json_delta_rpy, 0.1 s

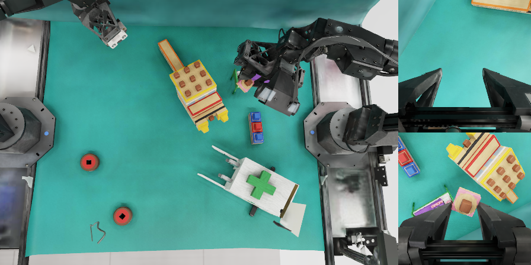R 91 -159 231, -1 35 -94, 28 90 33, 34. L 233 176 197, 15 -17 -97, -78 -62 -1, 56. Camera -145 -12 826, 18 -5 -98, 0 -100 5

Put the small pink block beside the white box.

{"right": {"position": {"x": -12.4, "y": 8.7, "z": -0.4}, "rotation": {"roll": 0.7, "pitch": 1.7, "yaw": -1.5}, "grip": 0.00}, "left": {"grip": 0.86}}
